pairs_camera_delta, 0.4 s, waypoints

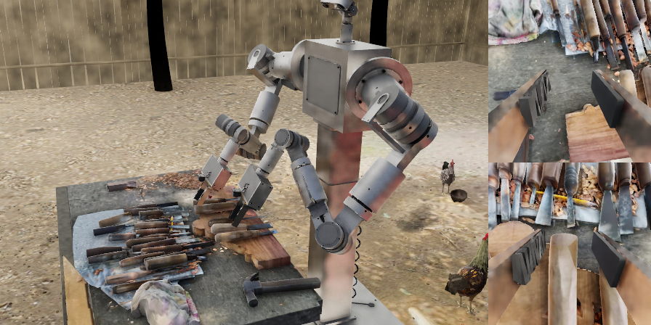R -173 142 1988, -54 84 12, -31 -32 89, 47. L -30 177 1621, -50 84 21, -18 -33 93, 41. Camera 908, 0 -94 -34

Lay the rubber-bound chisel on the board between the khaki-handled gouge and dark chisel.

R: position x=-33 y=-24 z=-20 rotation rx=+1.1 ry=+1.8 rz=-3.9 grip=-10 | L: position x=+0 y=+0 z=+0 grip=-1
